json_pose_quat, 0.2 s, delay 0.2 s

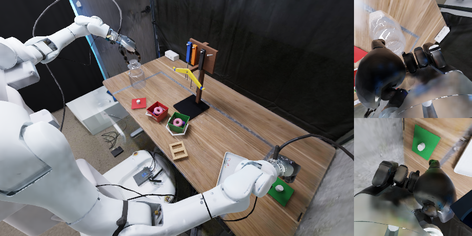R 606 -577 117, 21 -25 -94, -91 31 -29, 44, tips -27 -134 246, -24 -189 246, -5 -142 145, 21 -138 143, 37 -147 131. L 529 477 204, 2 8 -100, 97 -23 0, 59, tips -49 133 233, -50 205 231, -20 154 132, 0 155 130, 15 166 116. Camera 142 -497 750, 40 50 -76, 77 -64 -1
{"right": {"position": [0.606, -0.577, 0.117], "rotation": [0.015, -0.564, 0.809, -0.167], "gripper": 0.044, "thumb": [-0.027, -0.134, 0.246], "index": [-0.024, -0.189, 0.246], "middle": [-0.005, -0.142, 0.145], "ring": [0.021, -0.138, 0.143], "little": [0.037, -0.147, 0.131]}, "left": {"position": [0.529, 0.477, 0.204], "rotation": [0.026, -0.783, -0.621, -0.035], "gripper": 0.059, "thumb": [-0.049, 0.133, 0.233], "index": [-0.050, 0.205, 0.231], "middle": [-0.020, 0.154, 0.132], "ring": [0.000, 0.155, 0.130], "little": [0.015, 0.166, 0.116]}}

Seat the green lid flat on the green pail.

{"right": {"position": [0.608, -0.626, 0.088], "rotation": [0.016, -0.519, 0.846, -0.116], "gripper": 0.048, "thumb": [-0.026, -0.134, 0.246]}, "left": {"rotation": [0.026, -0.782, -0.621, -0.036], "gripper": 0.014, "index": [-0.050, 0.204, 0.231], "middle": [-0.020, 0.155, 0.132], "ring": [0.000, 0.156, 0.130]}}
